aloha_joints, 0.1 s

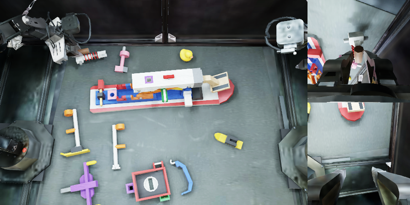R joints -58 -28 17 0 89 -56, 207 -332 286, 19 9 -98, 98 -2 19, 39. L joints 78 4 32 -37 45 88, 347 307 74, 14 -47 -87, 97 25 2, 19. Camera -127 -7 849, 35 5 -94, 3 -100 -4
[1.369, 0.073, 0.555, -0.646, 0.783, 1.542, 0.31, -1.005, -0.494, 0.292, 0.002, 1.550, -0.977, 0.64]

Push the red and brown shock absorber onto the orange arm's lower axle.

[1.280, -0.002, 0.495, -0.539, 0.898, 1.365, 0.00, -1.005, -0.494, 0.292, 0.002, 1.550, -0.977, 0.64]
